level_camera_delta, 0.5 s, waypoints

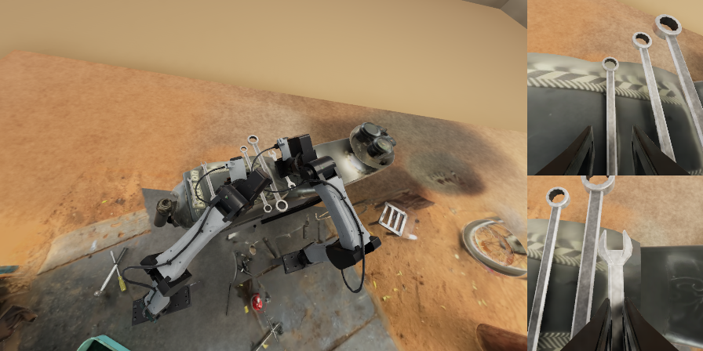R 140 579 359, -27 81 53, 89 0 45, 13. L -16 595 298, -12 65 75, 94 -16 30, 34. Camera 643, 12 88 46, 99 -13 0

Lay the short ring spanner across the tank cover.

R500500500500500500487 L425480466493505504564
